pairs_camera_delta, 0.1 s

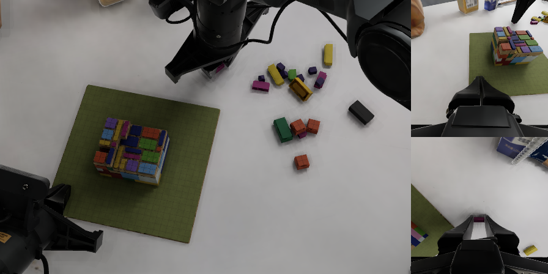R 15 -104 777, -2 35 94, 76 -61 24, 24. L -184 74 709, 23 -38 90, 96 26 -14, 0. Camera 688, -2 -40 -92

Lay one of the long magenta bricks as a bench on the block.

R: position x=+0 y=+0 z=+0 rotation rx=+0.1 ry=+0.0 rz=+0.0 grip=-12 | L: position x=-1 y=+5 z=+3 rotation rx=-1.8 ry=-0.4 rz=+0.1
